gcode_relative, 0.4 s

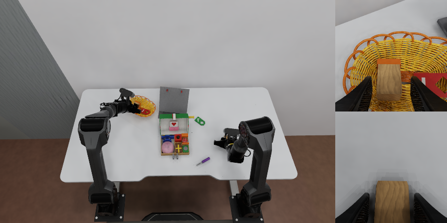R 318 -280 14, 69 -10 -72, -13 -99 1, 41. L 508 238 70, 64 -31 -70, -44 -90 0, 42. Camera -156 42 1027, 54 0 -84, 1 -100 0

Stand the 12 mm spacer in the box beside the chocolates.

T1 G91 G1 X-13.9 Y0.8 Z38.2 A7.0 B4.1 C-2.1 S42.8
T2 G91 G1 X0.0 Y0.0 Z0.0 A0.0 B0.0 C0.0 S42.9
